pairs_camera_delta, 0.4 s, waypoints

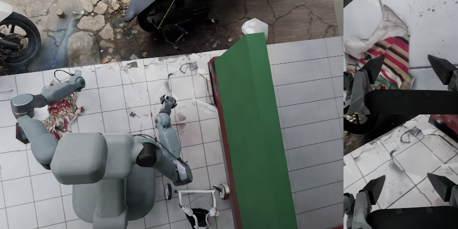R -13 -128 1467, 16 -56 82, 90 42 11, 81. L -758 -236 1557, -46 -9 88, 88 11 47, 81. Camera 1683, 14 -4 -99

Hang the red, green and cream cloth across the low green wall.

R: position x=+0 y=+0 z=+0 rotation rx=+0.0 ry=+0.1 rz=-0.1 grip=-1 | L: position x=-14 y=+2 z=+25 rotation rx=-0.2 ry=-0.2 rz=-0.1 grip=-1
